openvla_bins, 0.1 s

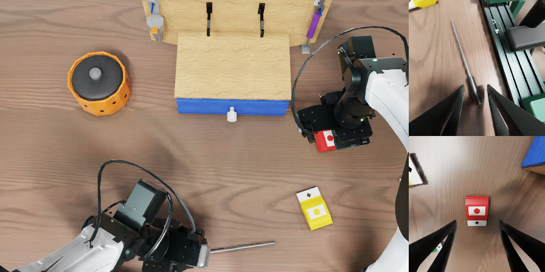R 279 -12 912, 2 34 94, -19 -92 34, 70. L -29 238 864, 63 39 67, -19 91 -36, 40. Camera 915, -2 -35 -94

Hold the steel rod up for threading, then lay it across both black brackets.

128 128 128 128 128 128 195 128 128 130 128 128 128 112
